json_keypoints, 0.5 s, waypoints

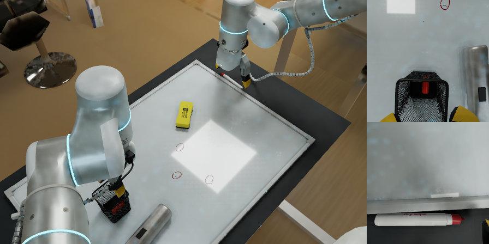R 855 -417 21, 0 1 -100, 100 -6 0, 133. L 764 266 147, 0 5 -100, -100 5 0, 50. Camera 322 443 1018, 42 -44 -79, -73 -68 0
{"right": {"points": [855.4, -417.7, 141.2, 778.6, -412.5, 21.4, 931.6, -421.2, 21.0]}, "left": {"points": [763.7, 260.2, 267.1, 728.6, 267.6, 147.3, 798.7, 264.2, 147.1]}}

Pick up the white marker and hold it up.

{"right": {"points": [854.7, -418.1, 133.9, 785.2, -414.6, 13.9, 924.1, -421.5, 13.9]}, "left": {"points": [763.8, 259.9, 267.0, 728.5, 267.6, 147.3, 798.6, 264.4, 146.9]}}
